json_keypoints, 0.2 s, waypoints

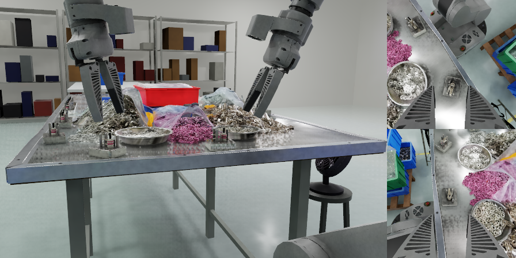R 457 60 95, 12 39 -91, 97 -23 3, 77. L 495 397 99, -3 -18 -98, -78 62 -8, 77. Camera -236 492 187, 91 -36 -17, -37 -93 0
{"right": {"points": [442.5, 13.6, 204.4, 409.6, 71.6, 93.4, 504.0, 49.2, 96.2]}, "left": {"points": [498.7, 418.4, 217.0, 457.1, 427.3, 94.9, 532.1, 367.1, 103.1]}}

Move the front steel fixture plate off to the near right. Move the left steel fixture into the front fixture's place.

{"right": {"points": [455.1, 30.9, 210.9, 419.2, 87.2, 99.7, 515.7, 67.8, 102.3]}, "left": {"points": [513.1, 415.5, 224.5, 473.2, 433.6, 102.6, 543.5, 365.9, 108.7]}}
